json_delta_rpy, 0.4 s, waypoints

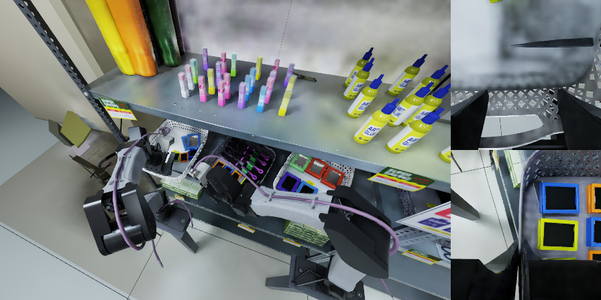R 141 162 69, 31 72 -62, 95 -26 18, 4. L 153 396 57, 47 0 -88, -1 -100 -1, 66. Camera -120 1 700, 58 22 -79, 35 -94 0

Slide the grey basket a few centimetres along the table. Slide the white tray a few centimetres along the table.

{"right": {"position": {"x": -21.6, "y": -7.0, "z": -10.7}, "rotation": {"roll": -1.7, "pitch": 1.1, "yaw": 0.9}, "grip": 0.00}, "left": {"position": {"x": -2.9, "y": -1.8, "z": -2.0}, "rotation": {"roll": -0.4, "pitch": 0.2, "yaw": -0.5}}}
